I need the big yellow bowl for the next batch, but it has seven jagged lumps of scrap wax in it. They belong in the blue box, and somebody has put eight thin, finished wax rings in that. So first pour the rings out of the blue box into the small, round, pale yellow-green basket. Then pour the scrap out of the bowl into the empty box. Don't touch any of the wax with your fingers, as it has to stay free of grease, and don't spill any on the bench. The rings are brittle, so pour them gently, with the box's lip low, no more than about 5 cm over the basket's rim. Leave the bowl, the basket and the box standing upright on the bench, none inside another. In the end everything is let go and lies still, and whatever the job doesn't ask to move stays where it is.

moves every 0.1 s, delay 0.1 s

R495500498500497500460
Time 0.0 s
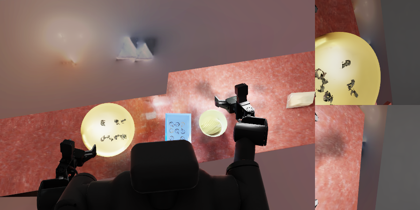C571 R578794368474560575595503530107e573755245 L416793311518560578598499479107e427729191

R491500496499494500460
R480500492498487499460e528492494
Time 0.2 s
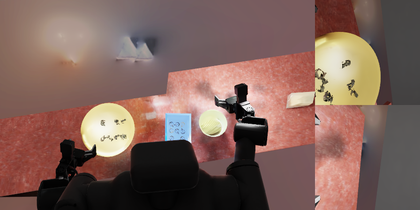C571 R576794368471561574594504534081e576754245 L416793311518560578598499479107e427729191

R471500489498481498464e536489494
R465502484498475497478
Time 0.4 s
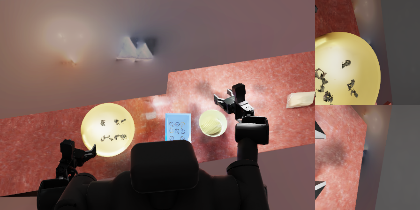C571 R571793366462562569589503546057e582753244 L416793311518560578598499479107e427729191

R458502482497472498488
R458503481497472498500
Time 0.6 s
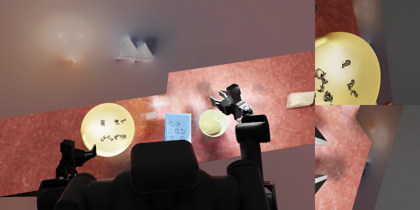C571 R562794361450563559578503563046e588750245 L416793311518560578598499479107e427729191

R458501483497472498500
R458501483497471498500
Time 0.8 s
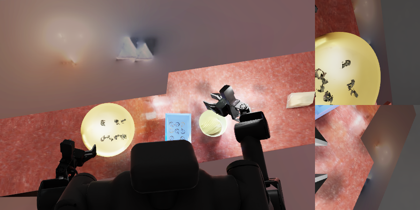C571 R554794357439565546563504578046e593748248 L416793311518560578598499479107e427729191

R458500484498471498500
R459501483498472497500
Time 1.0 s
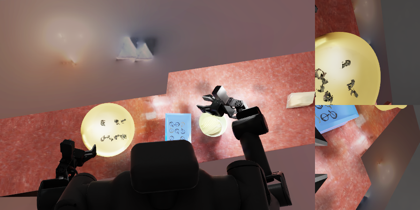C571 R545794353432566531545505589046e596746253 L416793311518560578598499479107e427729191

R459500483498472497500
R463500486498475498500
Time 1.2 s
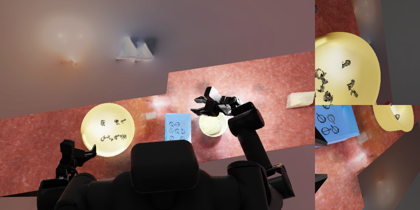C571 R536794349428568516526505596046e598745258 L416793311518560578598499479107e427729191

R468500489498478499500
R478500493498485499500
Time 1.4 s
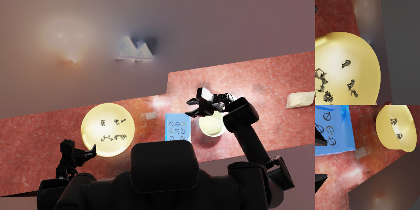C571 R530794346427569503510507599046e598745264 L416793311518560578598499479107e427729191

R486500496499490499500
R493500498500495499500
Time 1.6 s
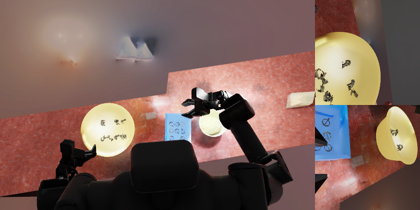C571 R527794345428569497503508600046e597744267 L416793311518560578598499479107e427729191

R498500500
hold
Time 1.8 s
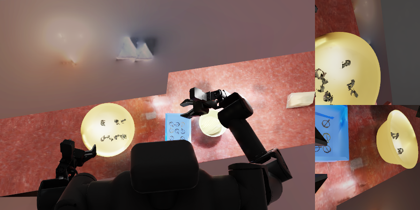C571 R526794345428570496502508600046e597744268 L416793311518560578598499479107e427729191

hold
R497508499
R495517498
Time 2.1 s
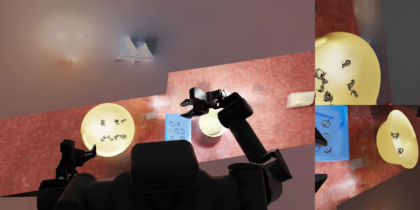C571 R526795345428570496502507600046e597745268 L416793311518560578598499479107e427729191

R491527497
R489532497
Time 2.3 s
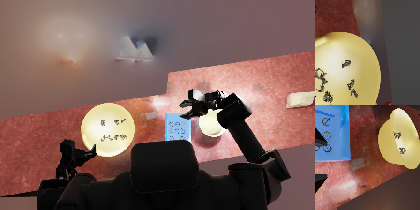C571 R525800345428570496502507600046e595745268 L416793311518560578598499479107e427729191

R489526497500500501486
R492518498500500501486
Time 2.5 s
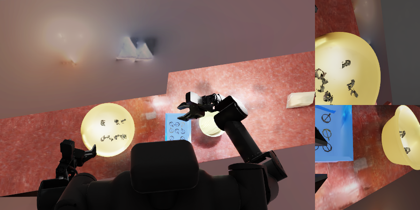C571 R523805344428569496502507600042e593747268 L416793311518560578598499479107e427729191

R496509500500500500478
R498503500499500500484
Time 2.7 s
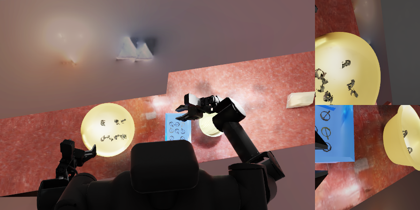C571 R522808343428569496501507600029e592747268 L416793311518560578598499479107e427729191

R499500501500500500483
R499501500500500500489
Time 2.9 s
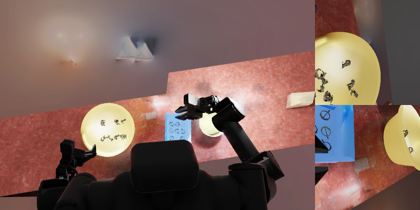C571 R522807344428569496502507600018e592747268 L416793311518560578598499479107e427729191

R499501500500500500489
R500501500500500500493
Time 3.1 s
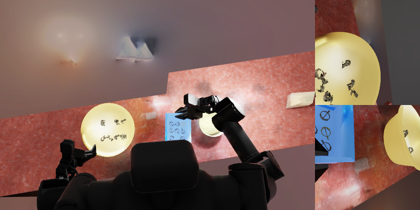C571 R522808344428569496501507600013e592747268 L416793311518560578598499479107e427729191

R500496500500500500488
R500492500500500500488
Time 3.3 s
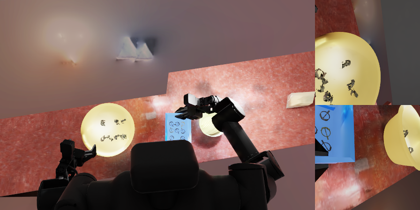C571 R522807344428569496501507600013e592747268 L416793311518560578598499479107e427729191

R503479502502500500488
R508468504503501499490
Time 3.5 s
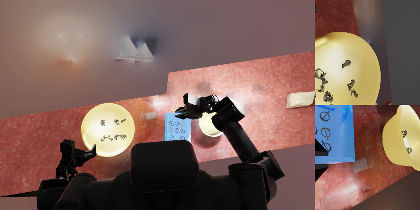C571 R522804344428570496501507600013e593747268 L416793311518560578598499479107e427729191

R516456508506501497490
R522450510509500495490
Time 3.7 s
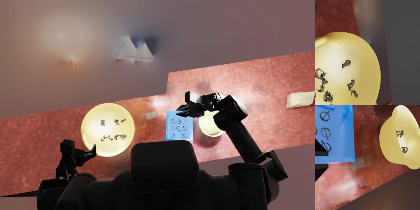C571 R525796345430571499502503600013e596745267 L416793311518560578598499479107e427729191

R532450515513501492490
R539454518516501491490
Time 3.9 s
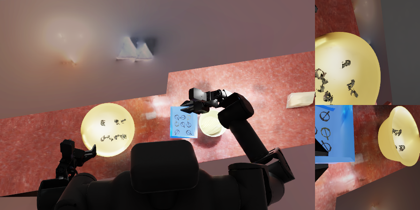C571 R530785348433574506503494600013e601742266 L416793311518560578598499479107e427729191

R545461519519502489490
R548467519521502488490
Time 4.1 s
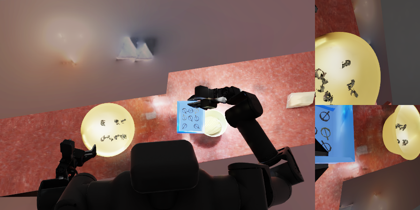C571 R539777353439577518503480598013e607737264 L416793311518560578598499479107e427729191

R549473516521501487490
R549476515520502487490
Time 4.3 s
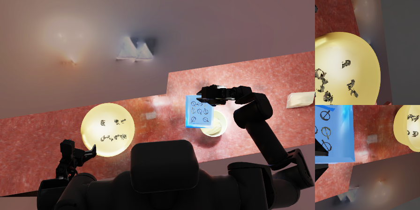C571 R549771357446579531501464593013e612733261 L416793311518560578598499479107e427729191

R547481512519502487490
R545484510520502486490
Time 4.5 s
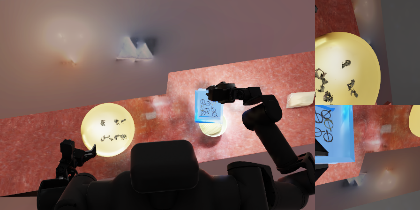C571 R559766361454577543499451587013e616729257 L416793311518560578598499479107e427729191

R540491506518502488490
R534495503515501490490
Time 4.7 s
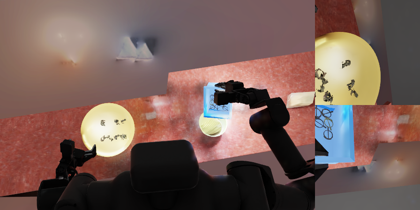C571 R567764363461574555495438579013e619726252 L416793311518560578598499479107e427729191

R525499502510501492490
R517501501506501495490
